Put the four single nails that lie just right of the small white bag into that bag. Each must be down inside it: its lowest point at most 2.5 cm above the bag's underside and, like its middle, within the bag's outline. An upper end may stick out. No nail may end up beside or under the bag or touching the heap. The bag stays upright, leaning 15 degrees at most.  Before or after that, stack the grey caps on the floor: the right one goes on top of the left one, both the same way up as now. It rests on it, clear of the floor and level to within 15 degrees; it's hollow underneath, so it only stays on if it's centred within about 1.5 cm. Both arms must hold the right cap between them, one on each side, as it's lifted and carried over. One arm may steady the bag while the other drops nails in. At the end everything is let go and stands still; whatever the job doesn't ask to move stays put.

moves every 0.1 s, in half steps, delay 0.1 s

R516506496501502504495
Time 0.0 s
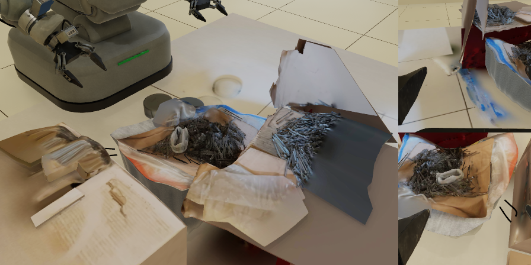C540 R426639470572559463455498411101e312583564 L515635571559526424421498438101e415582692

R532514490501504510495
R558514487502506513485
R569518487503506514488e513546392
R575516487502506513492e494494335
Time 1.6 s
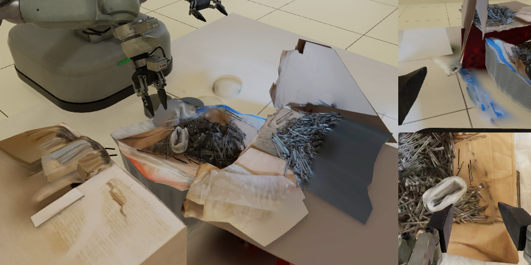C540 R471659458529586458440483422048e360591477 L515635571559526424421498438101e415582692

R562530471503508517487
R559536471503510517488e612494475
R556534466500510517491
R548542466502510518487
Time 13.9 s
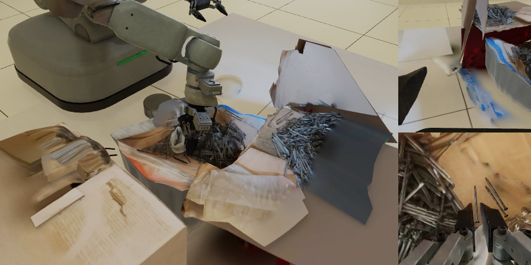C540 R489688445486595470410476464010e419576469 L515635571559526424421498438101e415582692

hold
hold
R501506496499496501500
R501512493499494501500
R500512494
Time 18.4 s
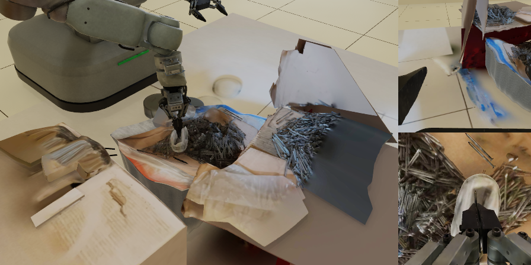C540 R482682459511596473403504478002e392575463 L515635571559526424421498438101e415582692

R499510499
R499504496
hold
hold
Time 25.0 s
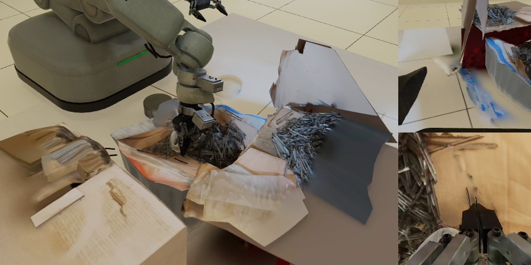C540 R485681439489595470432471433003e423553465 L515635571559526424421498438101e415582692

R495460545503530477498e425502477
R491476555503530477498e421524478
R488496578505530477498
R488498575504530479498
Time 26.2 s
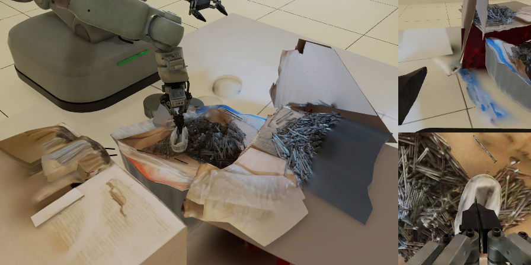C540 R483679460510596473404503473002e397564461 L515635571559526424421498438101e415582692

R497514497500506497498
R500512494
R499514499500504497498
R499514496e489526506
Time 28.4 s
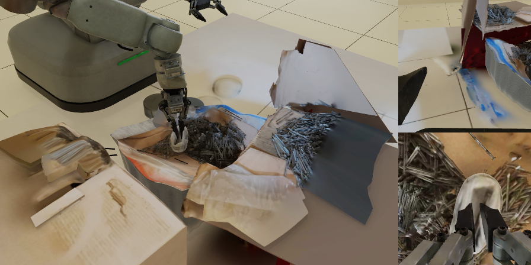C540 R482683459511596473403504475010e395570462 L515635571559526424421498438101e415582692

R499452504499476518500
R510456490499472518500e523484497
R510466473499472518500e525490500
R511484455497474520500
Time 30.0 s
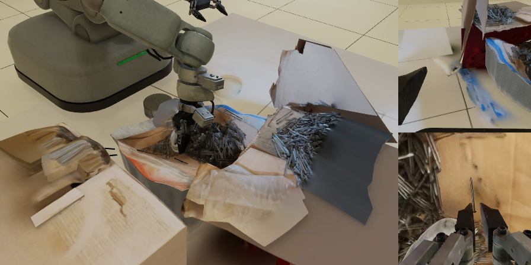C540 R484683442486594469439467428010e418564465 L515635571559526424421498438101e415582692

R503514500500494506500e534478508
R504508493499492504500
R501506493
R500504500e516488504
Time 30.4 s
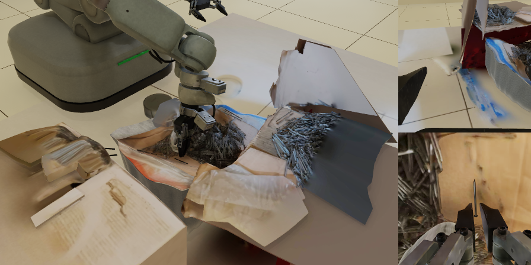C540 R484685441484594468443465425010e423562466 L515635571559526424421498438101e415582692

R503502503e516488504
R504498499
hold
hold
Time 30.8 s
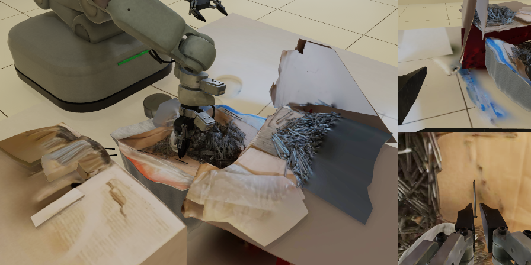C540 R484686441484593468444465425010e424561466 L515635571559526424421498438101e415582692

hold
hold
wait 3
R501506499500500503500
R500512497
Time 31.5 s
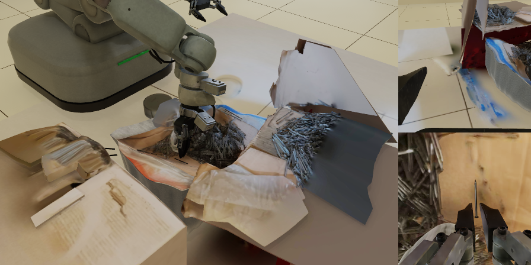C540 R484686441484594468444465425010e424561467 L515635571559526424421498438101e415582692

R499510499
R493510496e513488504
R496512496e517484506
R494510492
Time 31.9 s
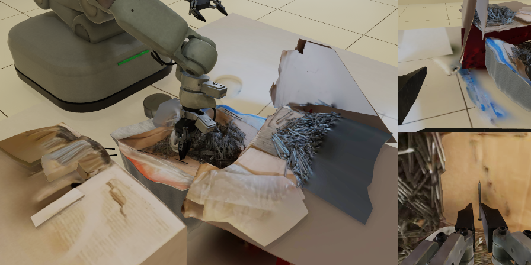C540 R484688442484594469444465425010e426561468 L515635571559526424421498438101e415582692

R496508493
R496508493
R496508493e511492506
R496508493499500499490e510490504
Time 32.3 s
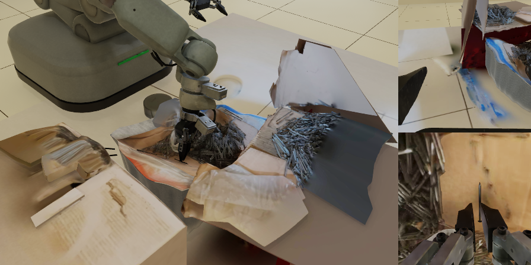C540 R484689441483594469444465425009e428560468 L515635571559526424421498438101e415582692

R494508494499500499490
R493506496
R489502497
R493500499
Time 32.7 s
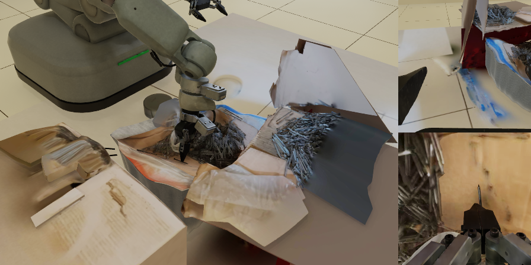C540 R484689441484594468444465425000e429559468 L515635571559526424421498438101e415582692

R496500499
R496500499
R496500499
R496500499
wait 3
R500492503
R501486507
R506484506500500500515
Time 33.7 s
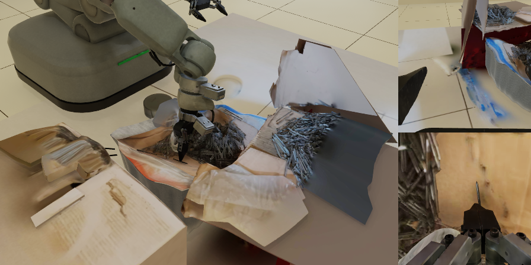C540 R483689441483593468444465425000e428558468 L515635571559526424421498438101e415582692

R506486503500500500515
R503490500500500500513
R503496503e506490503
R503500503e506492503
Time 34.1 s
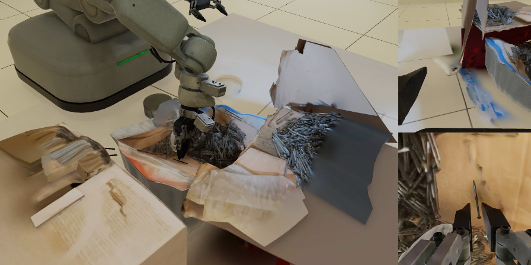C540 R483686441483593468444464425014e428557468 L515635571559526424421498438101e415582692

R506500503
R507500504
R506500503
R504500504
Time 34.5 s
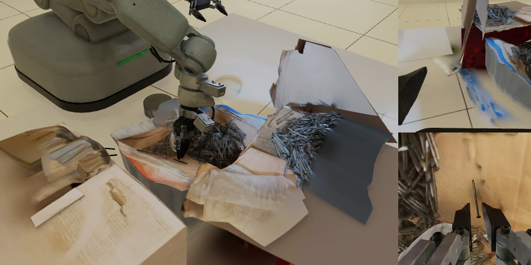C540 R483687441483593468444464425014e429556468 L515635571559526424421498438101e415582692

R501498501
hold
hold
hold
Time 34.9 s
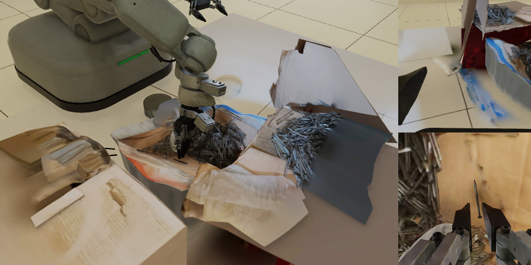C540 R484686441483593468444465425014e429556468 L515635571559526424421498438101e415582692

hold
R501502496503490503500
R501504490504480504500
R500504489501488504500
R497506494e517486508
R497508497e521484510
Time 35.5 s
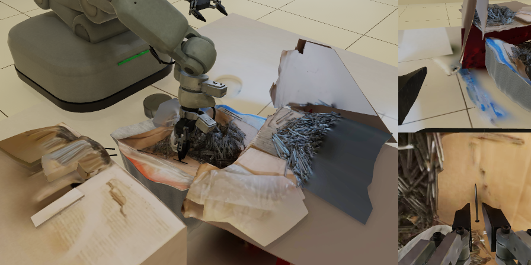C540 R484687440484594469451465420014e429555468 L515635571559526424421498438101e415582692

R497506492
R496506490
R499508496
R497510497e513494507
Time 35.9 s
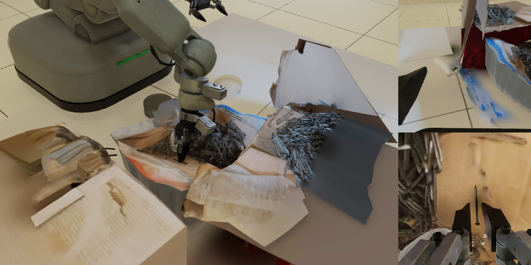C540 R484688440484594468451465420014e432554470 L515635571559526424421498438101e415582692

R500500500
hold
hold
hold
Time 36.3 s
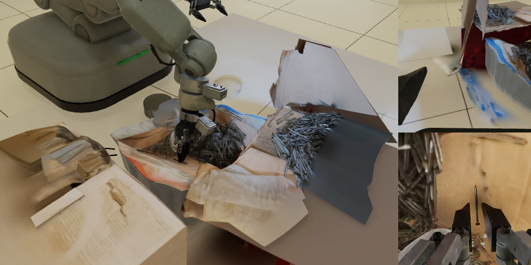C540 R484688440484593468451465420014e434553470 L515635571559526424421498438101e415582692

R499504499
R499508499
R499508499500500500485
R499508499500500500485
R500508503501500499492
R499506504
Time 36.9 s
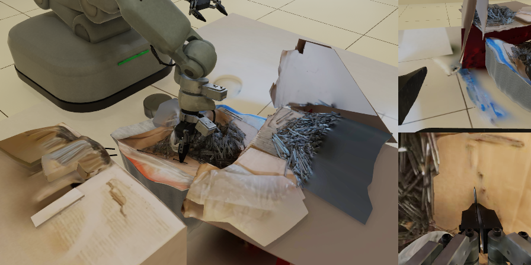C540 R484688439484593468451464420003e434553470 L515635571559526424421498438101e415582692

R499506504
R499506504
R499506504
R499506504
R499506504
R499506504
R499506504
R497506506
R497506506
R499506504
R499494504501504499497
R500482506501506496497
R500460500501516490497
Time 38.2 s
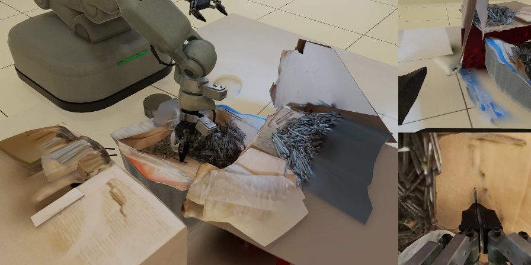C540 R484688440484594469450465421003e433552470 L515635571559526424421498438101e415582692

R500446492500526483497
R500442497500530480497
R497446514503528480497
R496464538503528480497e430496474
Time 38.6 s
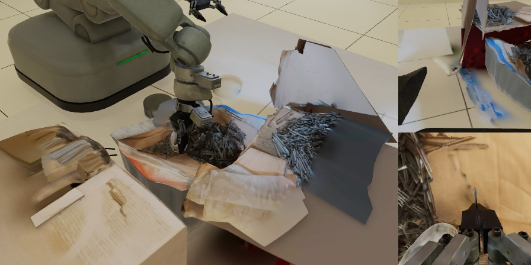C540 R484678439490595471433472432003e425546466 L515635571559526424421498438101e415582692

R492478551503528480497e425518474
R492496568505528480497
R493498569504528482497
R491498567503528480497e440542486
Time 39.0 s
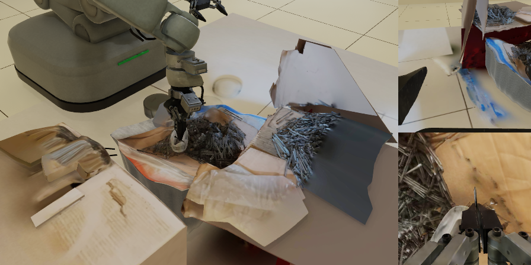C540 R483674448498596473416484448003e412547462 L515635571559526424421498438101e415582692

R489500565503528480497e431556488
R489516562505528480497
R496520555504524482497
R493518533503516489497e469546500
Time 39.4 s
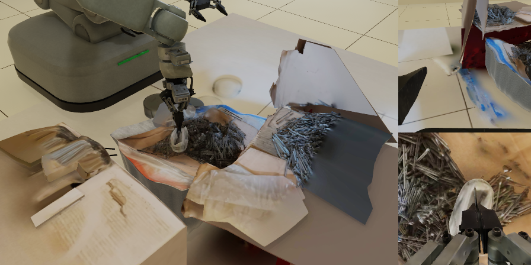C540 R482675459507596474406497466003e402555460 L515635571559526424421498438101e415582692

R497520514503508494497e473550502
R499524501501508496497
R499524496500508497497
R499518496500506497497
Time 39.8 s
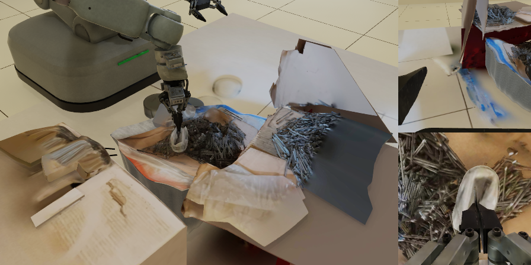C540 R482679462509596474404502473003e398562460 L515635571559526424421498438101e415582692

R501514499e484534504
R501514499500504497497e482538507
R496516499503506497497
R497514494
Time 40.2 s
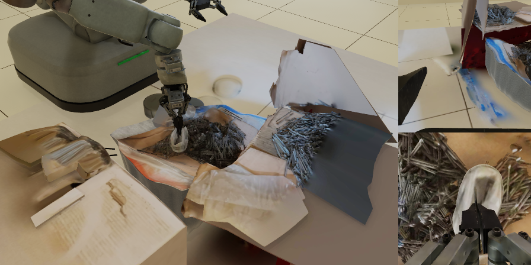C540 R482682462511596474403504476003e397567461 L515635571559526424421498438101e415582692

R500512494500504497497
R500508497e492518503
Re493514504
R497500497
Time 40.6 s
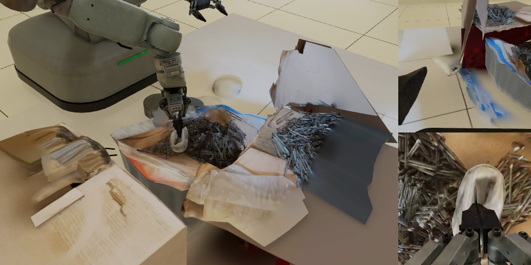C540 R483684462512596474403506477003e396569462 L515635571559526424421498438101e415582692

R496500496
R496500496
R496500496
hold
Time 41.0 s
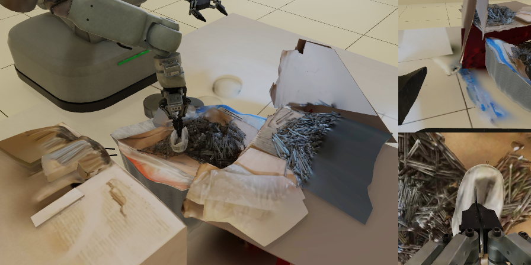C540 R482684462512596474403506478003e395570462 L515635571559526424421498438101e415582692

hold
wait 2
R500500500499500501514
R500500500499500501507
R503500503500500500505
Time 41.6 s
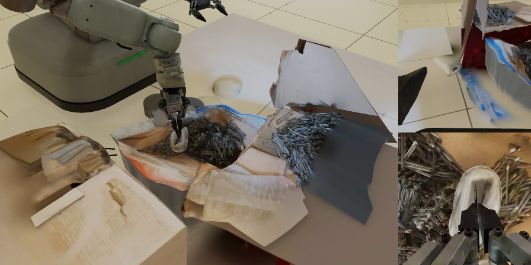C540 R482684461511596473403505478007e395570462 L515635571559526424421498438101e415582692

hold
hold
hold
R500488503500492497500 L494506503503504500500
R499476504500486497500 L489512503507506501500
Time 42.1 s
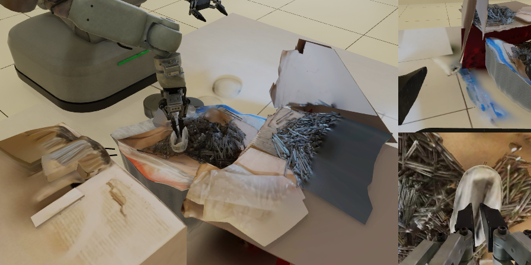C540 R482684462511596474403505477010e395569462 L515635571559526423421498439101e416582692

R496450507499476496500 L480526509516512501500e547474541
R499434513499466493500 L472532509521518501500e560468548
R489438531497462492500e432478498 L465536510523522503495
R479450550497462492500e429486503 L468532513521522501495
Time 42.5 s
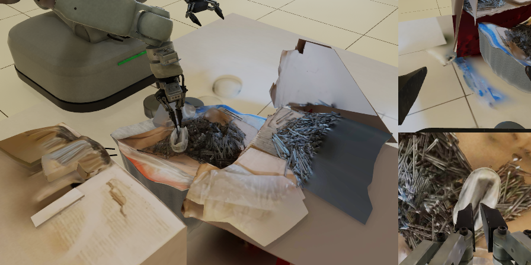C540 R482674463520595475409508459010e387564460 L511641572551536422415503447101e423578698

R471472572501462493505 L470534513521520501494
R472480574500460492505 L469534512521520501500
R479492547501476496500 L482518507514512500500
R478492548500478497500 L482520507514512500500
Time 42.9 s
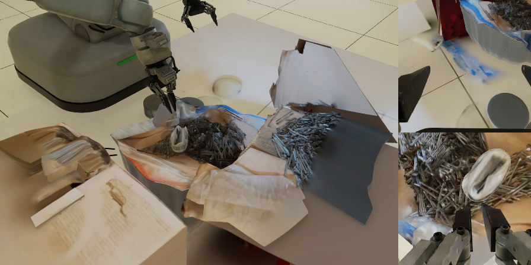C540 R477668474531593481423512437014e375562461 L505648575540548421409509460095e430574703

R476488555499468493500 L475528509518518501500
R478492548501476496500e463502509 L482520507513512501500
R476492547500478497507e462504510 L483518506513512501495
R476488555497468494507 L473528510518518501495
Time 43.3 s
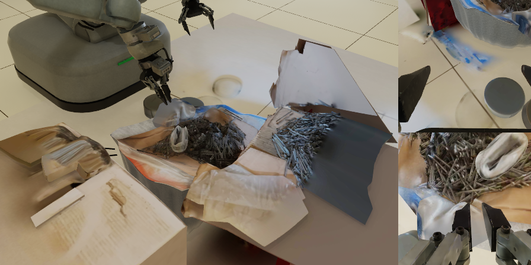C540 R473667483537592486436514425015e368561463 L501652576532556423406512469095e435572705

R479494547501478496505 L483518506511514500500
R476494547501478496505 L483518506513512501500
R474492555499468493500 L475528509518516501500
R474498547500478497500 L482516502511512500500
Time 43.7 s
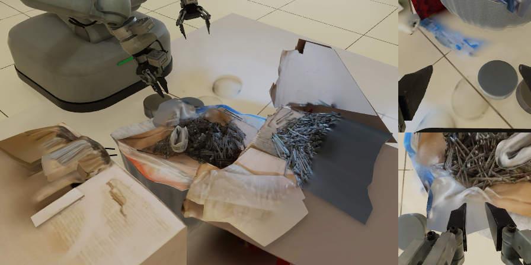C540 R470665492543590492452515413023e362560464 L496658578524565428403514480091e441572707

R475502548500478497500 L480518503511512500495
R472500557497468494500 L473528507518518501495
R472504545501478499500 L480516503513514501500
R473510544501478499507 L480516500511512500500
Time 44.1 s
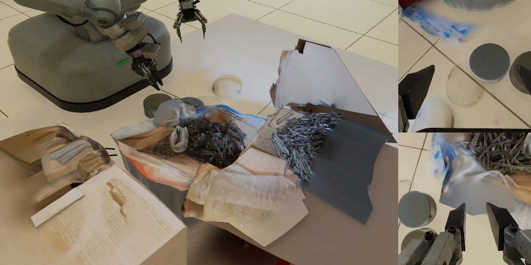C540 R465665502547589500470516406024e357558466 L492662580516572433401514492087e448573708

R472514551499470493507 L472528506518516501500
R472514543500480497505e477504511 L479518502511512503500
R472518543501478499500 L482516502510514501495
R474522550499468493500 L473528507517518503495
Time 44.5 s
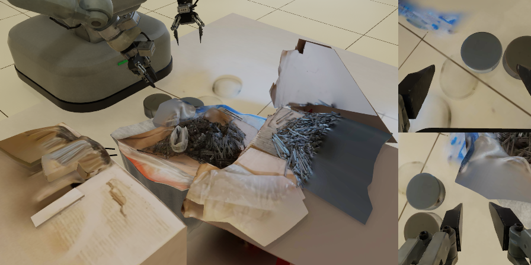C540 R461667510549587507487516402030e353558468 L488667581510579439401514502086e456575708

R472522534500480497500 L482520504513512501500
R471526533500480500507 L482520504511512500500
R472530543497470494507 L473530510518518501500
R473526536500480497505 L482520504513514501500
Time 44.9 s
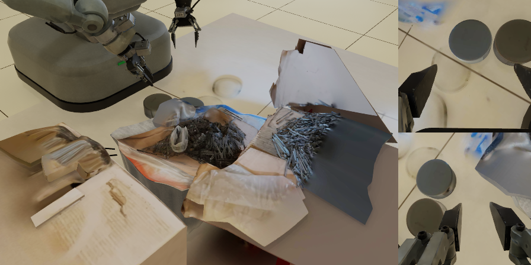C540 R457671518550585516507514401034e352559469 L484672583503585448402512513082e463579707

R473528536500478497500 L483520500513512501495
R473534544499468493500 L475532509518516501495e484556476
R475528534501480499500 L483520503511512500500e455552481
R478532531499480499507 L482522502511508503500e412568467
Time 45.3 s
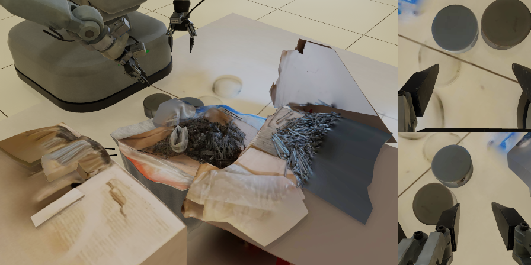C540 R452676526550583525525513404037e352560468 L479677585498590457404510525078e466587703

R479540541497468494507 L479532507518516501500
R478532531501478499505 L486520497511508503500
R482536524500478497500e508522500 L484522496510510504495
R483548534497468494500e521532498 L479534504517516503495e481556456
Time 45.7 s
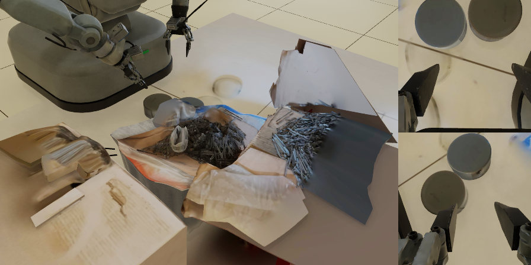C540 R449683533547582532542512410043e356563467 L476681586493594467406505534077e453598696

R483538526499480499500 L484524499511510503500e469546461
R490542518499480496507 L479528493504508504500
R489554526499468493507 L477544500506512503500
R487544516499478499505 L480536503506508503500e469520475
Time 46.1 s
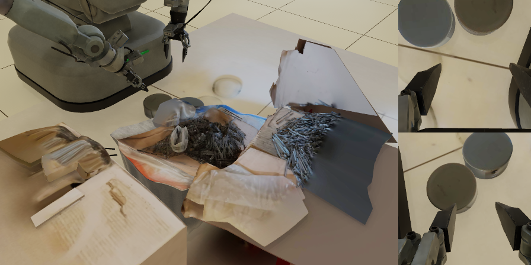C540 R447691539544580540559508420047e360569467 L472688586490596475409501542074e449606690

R494544506499482499500 L482542499496504504493e429508478
R499552513497474494500 L477556495486498509493
R497550509499476496500 L482558507492498509495
R499550504499478496507 L487558504493498507495
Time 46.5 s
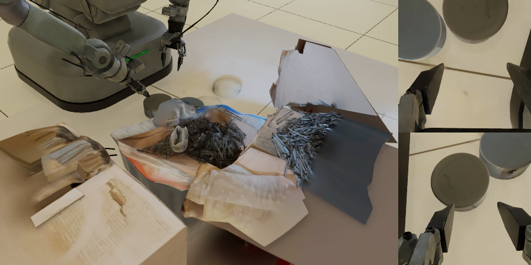C540 R446700543539579547572506431050e369574466 L468696585485594470411500545068e441607687

R503552503499476496507e531536505 L491558492489498506500e472506483
R499550504497478497505e528536508 L491558497490498507500e479508485
R503530497497488497500 L494536503496498504500
R503524500499490499500 L500528500497500503495
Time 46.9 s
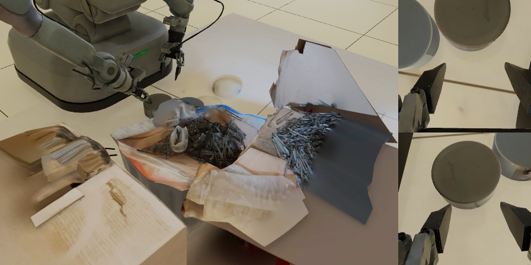C540 R446708544534579552582503443056e375580466 L466706584481591464410500545064e437608685

R500524503499488499500 L500526492494500503495
R500524503499488499500 L500528494494500503500
R499520501499490499500 L499524496
R500518500499492499500 L501520496496498501500
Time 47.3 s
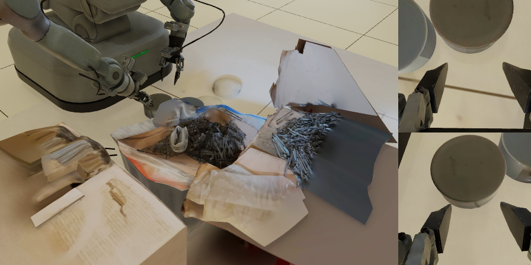C540 R447712545531579554586501449056e379583467 L465711583480590461411499545060e437609684

R499514501 L500516494e514502503
R499514501500494500500 L500514500e517502506
R497512503500494500500 L499514499499502501500
R500512500499494499500 L497514497
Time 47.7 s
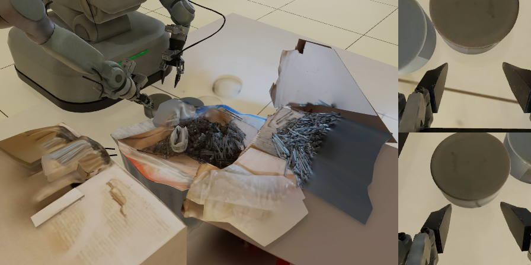C540 R447715545529579555588500453056e382584467 L465714582479589459410500544060e438610684

R499510501 L500512500497500500500
R499506501 L499506499
R497504500 L497502500
hold
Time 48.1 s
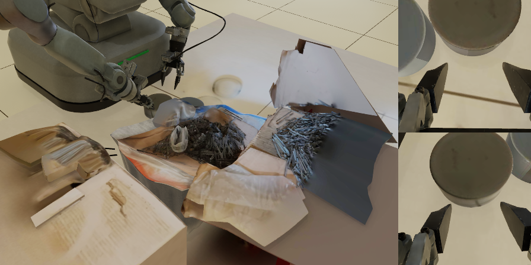C540 R447716545528579555589500455056e383585468 L465716581479588457410500545060e439610683

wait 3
R499514504 L497516497
R499528507 L494530494
R500540511 L490540487
R501542510500498500500 L490540482
